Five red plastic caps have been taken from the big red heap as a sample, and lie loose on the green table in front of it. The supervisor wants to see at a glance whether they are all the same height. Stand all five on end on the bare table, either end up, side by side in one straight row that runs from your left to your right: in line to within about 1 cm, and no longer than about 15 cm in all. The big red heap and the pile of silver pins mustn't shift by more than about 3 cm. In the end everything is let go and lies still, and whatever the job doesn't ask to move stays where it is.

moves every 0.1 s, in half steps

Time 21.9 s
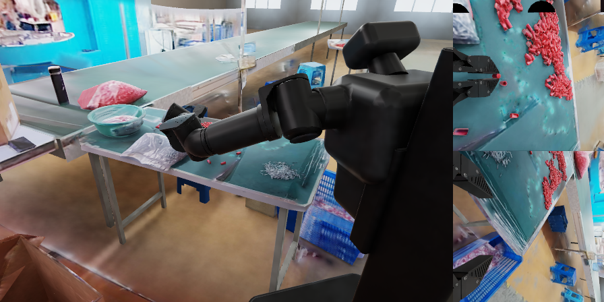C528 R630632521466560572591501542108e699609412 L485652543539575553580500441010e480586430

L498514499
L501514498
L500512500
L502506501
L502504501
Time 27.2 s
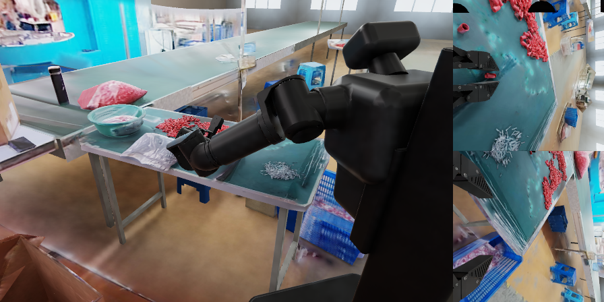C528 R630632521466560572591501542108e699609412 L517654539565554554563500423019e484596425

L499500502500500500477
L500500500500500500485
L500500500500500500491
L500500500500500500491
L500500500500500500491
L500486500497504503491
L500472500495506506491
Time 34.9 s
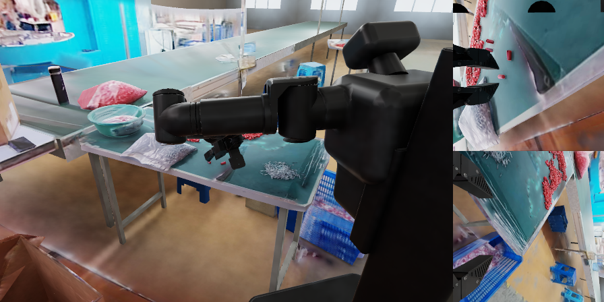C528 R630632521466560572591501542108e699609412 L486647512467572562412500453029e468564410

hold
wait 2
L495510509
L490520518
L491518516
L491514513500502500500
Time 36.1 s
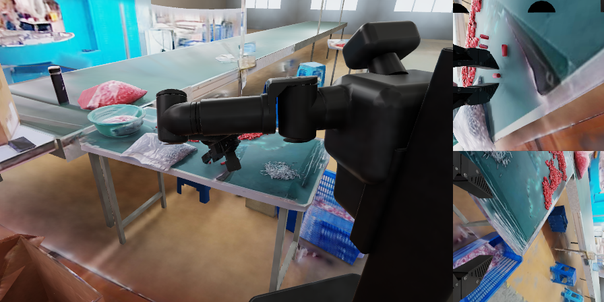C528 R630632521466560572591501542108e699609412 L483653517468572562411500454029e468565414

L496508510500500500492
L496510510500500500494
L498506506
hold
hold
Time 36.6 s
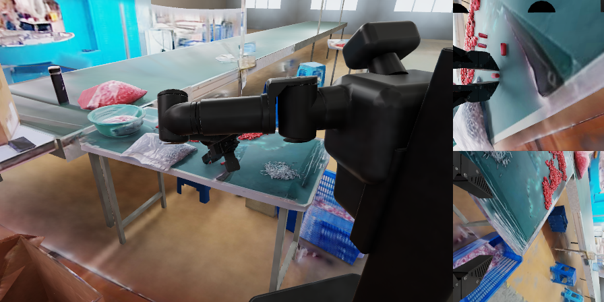C528 R630632521466560572591501542108e699609412 L482654518468572562411500454022e469566415

hold
L500500503500500500477
L502502501500500500477
L500502500500500500485
L500502500500500500491
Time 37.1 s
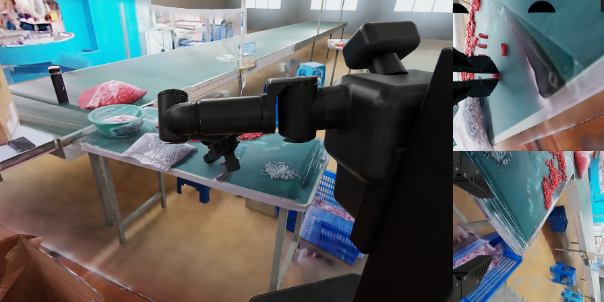C528 R630632521466560572591501542108e699609412 L482654518468572562411500454010e469565415

L500502500500500500491
L500502500498500499491
L500486497496496499491
L500472497494492498491
L500450506490482494491
L499436510487474491491
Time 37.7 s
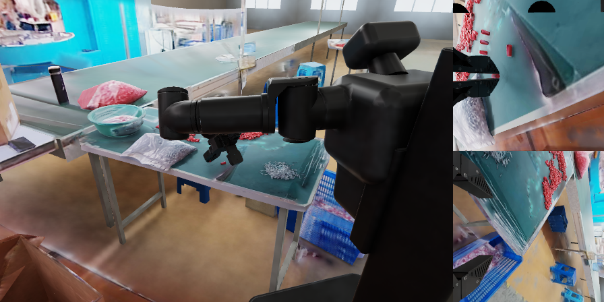C528 R630632521466560572591501542108e699609412 L482649516465578552416499445010e469564418

L499444523488472490491
L494468522486470488491
L493484520485470487491
L492488522486470485491
L492490522488468484491
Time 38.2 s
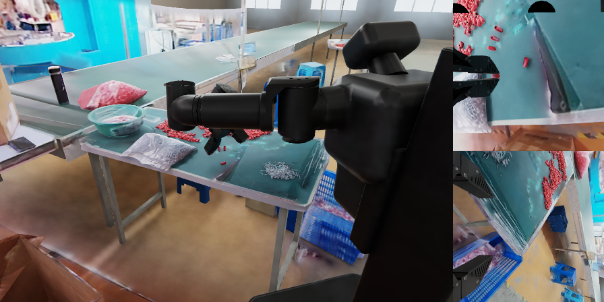C528 R630632521466560572591501542108e699609412 L482644520465589530434499425010e472562430

L490492521489468485491
L491494519490468484491
L493494518489468482491
L491494519490468481491
L493496520492468482491e519516533
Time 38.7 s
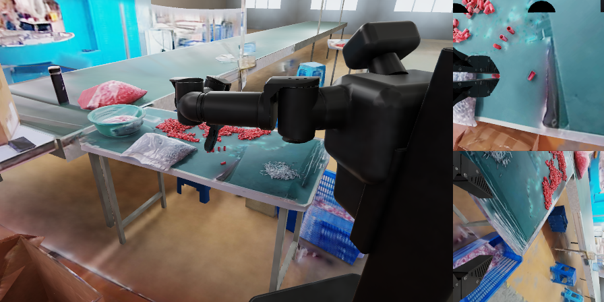C528 R630632521466560572591501542108e699609412 L481644524475596511458500409010e477563440

L491496516493468481491e519516527
L498500514493468478491
L493498515494468479491
L496498517497468479491
L494498516497468479491
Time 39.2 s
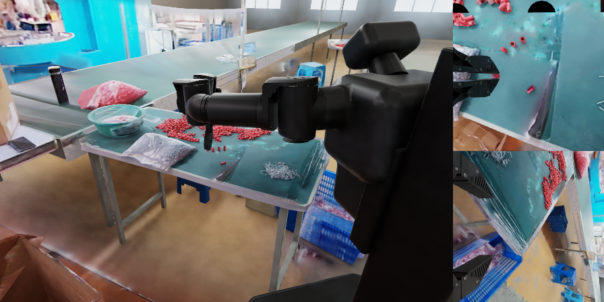C528 R630632521466560572591501542108e699609412 L481644527491600502483500402010e481565446

L494498516497468479491
L494498516498468477491
L494498516500468476491
L495498515501468477491
L495498515503468479491
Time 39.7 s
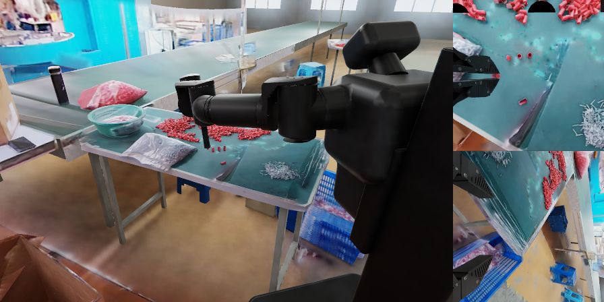C528 R630632521466560572591501542108e699609412 L480644532514599502514500401010e485568450

L497498516506468478491
L496498517506468478491
L495498515506468478491
L496498517508468478491
L497498516510470479491
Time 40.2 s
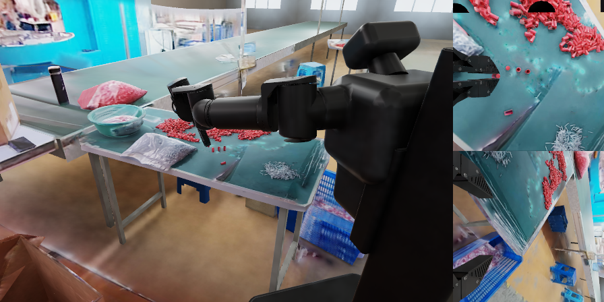C528 R630632521466560572591501542108e699609412 L480643536531594514542500409010e485570449

L493498515510468479491
L495498515511468481491
L495498515513470482491
L498506511513472482491
L499516510513470482491
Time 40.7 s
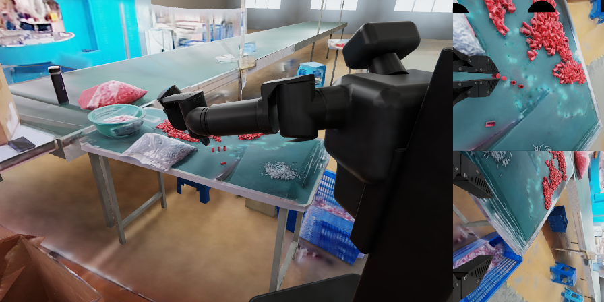C528 R630632521466560572591501542108e699609412 L478644541539585535566500425010e480574441

L499526504514470483491
L499528502515474486491
L501522498508484491491
L503518497505490494491
L502514501507492495491
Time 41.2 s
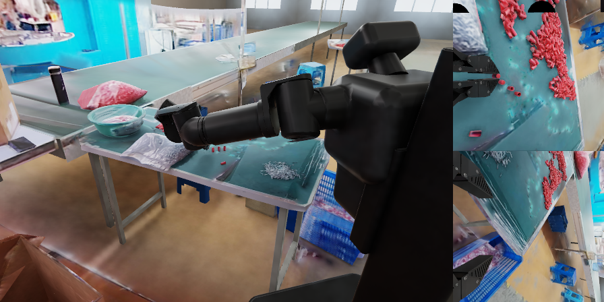C528 R630632521466560572591501542108e699609412 L478650542539577550579500438010e478579432

L498514499505494497491
L500510500503494497491
L500506500503494497491
L498508499
L498510499
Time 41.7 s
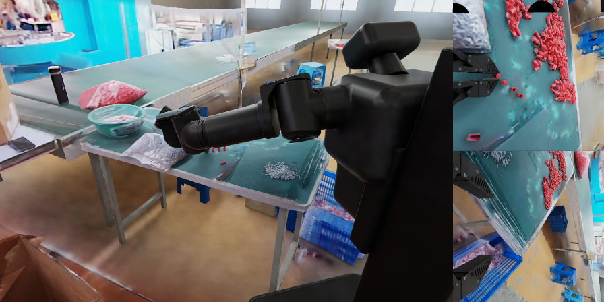C528 R630632521466560572591501542108e699609412 L478654541539575553581500441010e477581430

L499506502
hold
hold
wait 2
L500500500500502500514
L500500500500502500513
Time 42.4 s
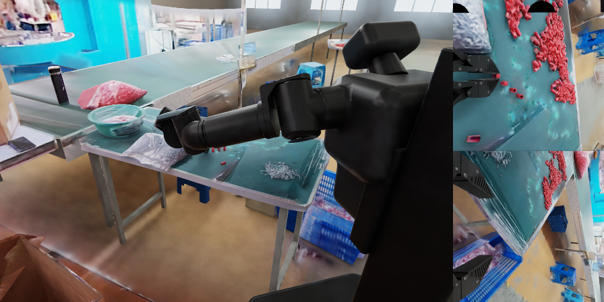C528 R630632521466560572591501542108e699609412 L478654542539575554581500441011e478581431

L500486500500502500510
L498472499501504498500
L502450494507512495509
L502438489512518492509
L510452467514520491507
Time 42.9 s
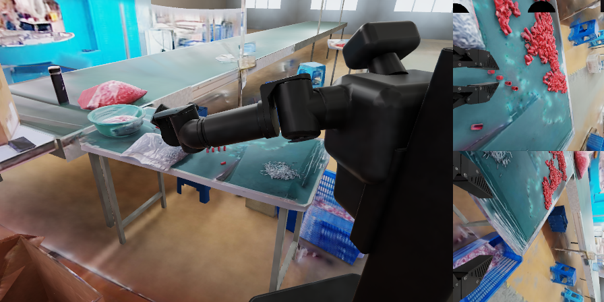C528 R630632521466560572591501542108e699609412 L480645539548570553574500433028e476579429

L516472445514520491500
L514492456505514494500
L517498456504512495500
L526494446507514492500
L524500433507514492500
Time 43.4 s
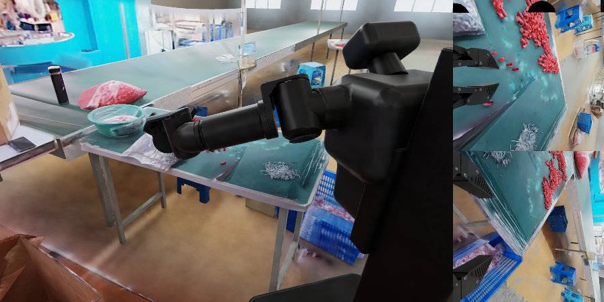C528 R630632521466560572591501542108e699609412 L485643526559563550564500424029e473579419

L517498456504510495500
L513504464502510494500
L517506465505510494500
L510514464504508495500
L508510470502508494500e502514489
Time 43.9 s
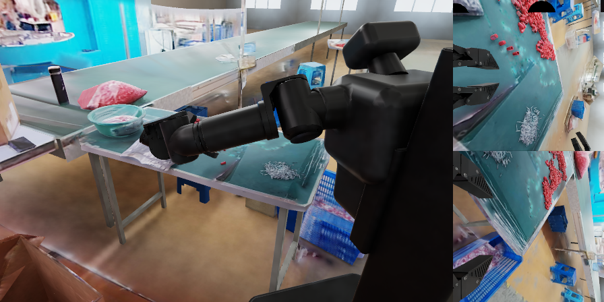C528 R630632521466560572591501542108e699609412 L489645517566559547558501418029e472579414

L507506477501506496500
L505502488503504497500
L504502490503504497500
L504504490503504497500
L505504488503506497500
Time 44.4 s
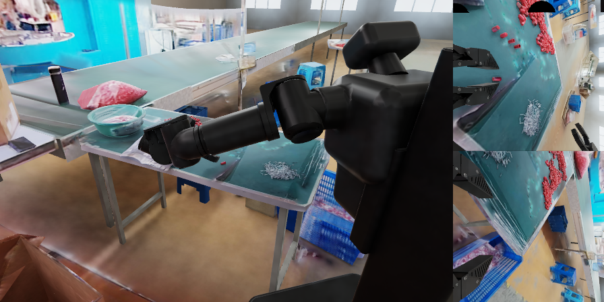C528 R630632521466560572591501542108e699609412 L491647513570556544554500416029e473582414

L504504490503506497500
L502506491
L501502496
hold
L500496503
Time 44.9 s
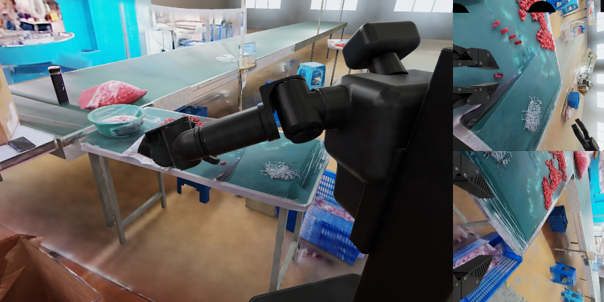C528 R630632521466560572591501542108e699609412 L492649511571555543552500415029e474583414

L500496503
L499496502
L499496502
L500496500
L500496500
L499496502
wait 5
L509506508
L518514513
L522514511
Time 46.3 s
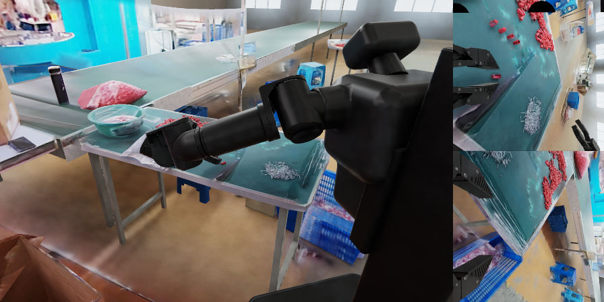C528 R630632521466560572591501542108e699609412 L494650513571555544552501415029e474584415

L518514510
L516512509
L516512509
L512510508
L513510506500500497492
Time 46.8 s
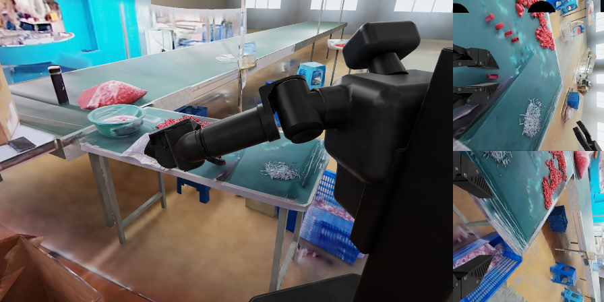C528 R630632521466560572591501542108e699609412 L497652515572554544552500415029e475586416

L510510506500500497492
L512510505500500500494
L509508502
L506504500
L504504498
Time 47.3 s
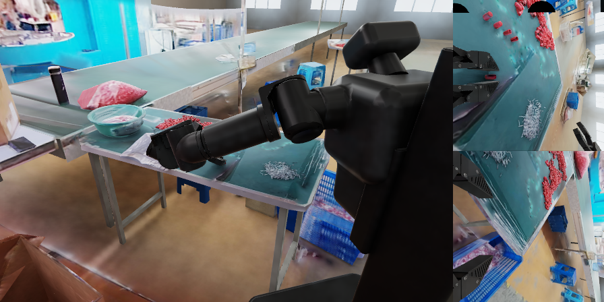C528 R630632521466560572591501542108e699609412 L498653516572554544552501415022e476587417

L503504500
L501504498
L501504498
L504502498
L504502498
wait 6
L498502499500500500477
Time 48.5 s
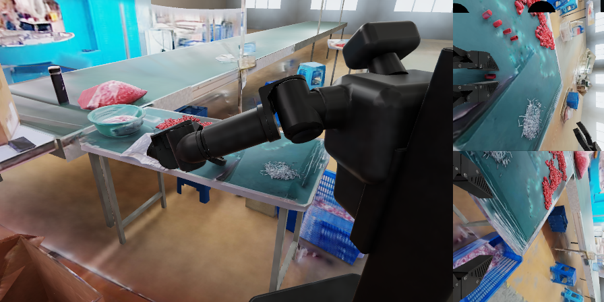C528 R630632521466560572591501542108e699609412 L499653516572554544552500415019e476587417

L500502500500500500477
L500500500500500500486
L500500500500502500491
L500500500500502500491
L502500501500500500491
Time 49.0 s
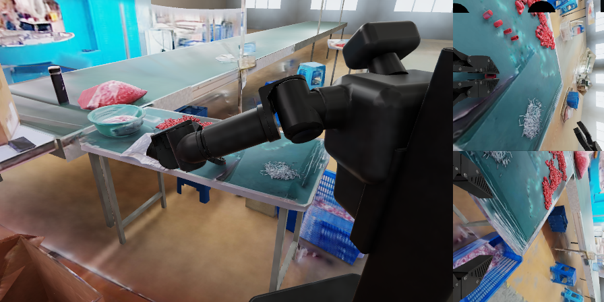C528 R630632521466560572591501542108e699609412 L498654516572554544552500414010e476587417

hold
hold
hold
hold
L500486500497502503491
L500470500496504507491
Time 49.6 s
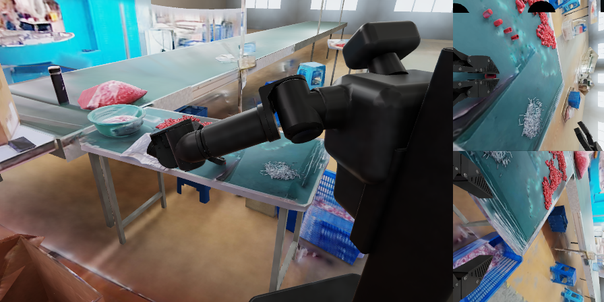C528 R630632521466560572591501542108e699609412 L499653515571556542551499414010e475585417

L501450508493510518491
L504440514488514526491
L512446526489516528491
L514466533489516528491
L518484537488516529491
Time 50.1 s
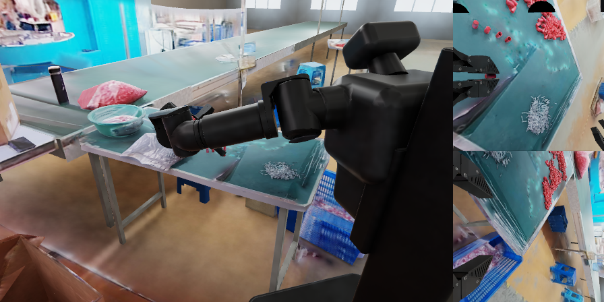C528 R630632521466560572591501542108e699609412 L499645519558577526541500409010e473577422

L520486541489516531491
L519488543491516529491
L519490543491516529491
L516494540489516531491
L516494540491516532491
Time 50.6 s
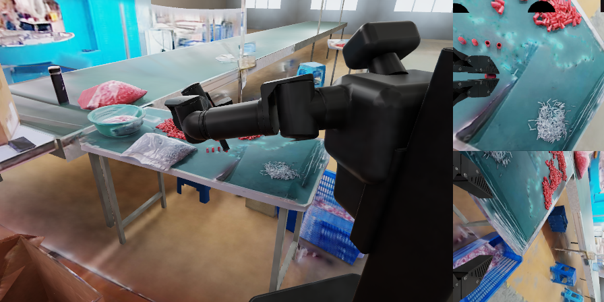C528 R630632521466560572591501542108e699609412 L502644528536593510527500404010e480575439

L516494540494516532491
L515494537494516532491
L515494537494514532491
L514494539494514532491
L513496537495516533491
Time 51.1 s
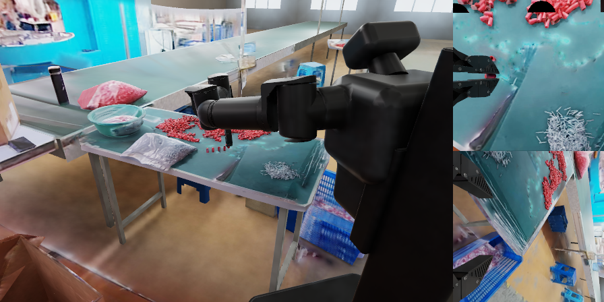C528 R630632521466560572591501542108e699609412 L505644537510599502515500401010e489572453

L513496537495516533491
L513496537495514533491
L513496537497514534491
L511506533500516534491
L509514529500516534491
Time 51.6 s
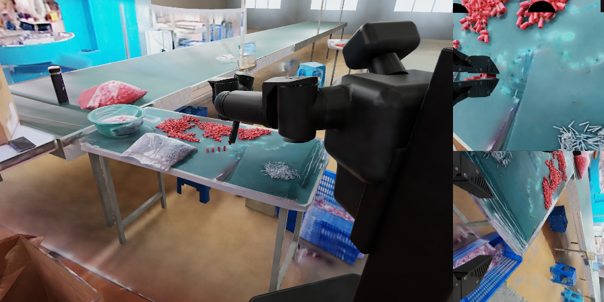C528 R630632521466560572591501542108e699609412 L507645547476597500500500400010e504569466

L504524520500514534491
L505526512501512530491
L503522505501508520491
L503520500501506511491
L503516500501504508491
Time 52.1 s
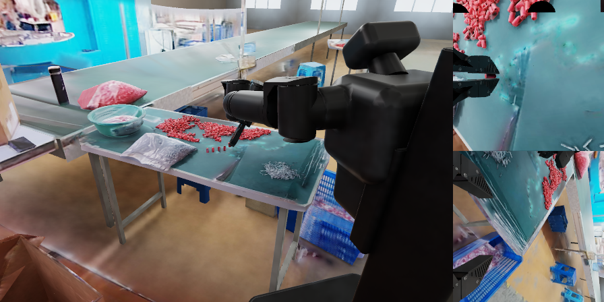C528 R630632521466560572591501542108e699609412 L507650549457590504492500400010e511571469

L504516501499504507491
L504516501499504507491
L500510500500504506491
L503512500
L503512500
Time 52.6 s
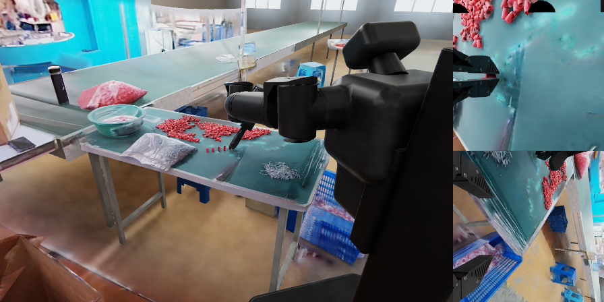C528 R630632521466560572591501542108e699609412 L508653549454588505489500401010e513573470

L501510498
L504504501
L503500503
hold
hold
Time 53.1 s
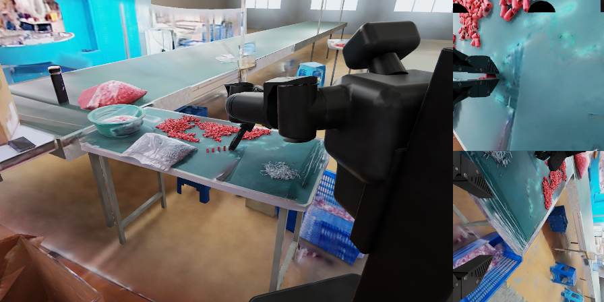C528 R630632521466560572591501542108e699609412 L507655549454588505489500401010e513573470

L504500501
L504500501
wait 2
L503500500500500500514
L502498501500500500513
L502486501500500500510
L503474500
L506452500500500500509
